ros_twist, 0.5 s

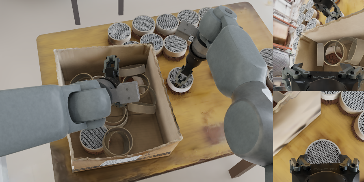R 709 -202 55, 8 14 -99, 86 -50 0, 81. L 635 0 172, 69 -24 -68, -72 -22 -66, 101. Camera 169 3 870, 51 -5 -86, -1 -100 6

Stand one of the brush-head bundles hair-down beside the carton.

right_twist: {linear: {x: 0.000, y: -0.002, z: 0.013}, angular: {x: 0.00, y: 0.00, z: 0.00}}
right_gripper: {position: 0.101}
left_twist: {linear: {x: 0.042, y: -0.023, z: -0.043}, angular: {x: -0.02, y: 0.00, z: 0.00}}
left_gripper: {position: 0.044}
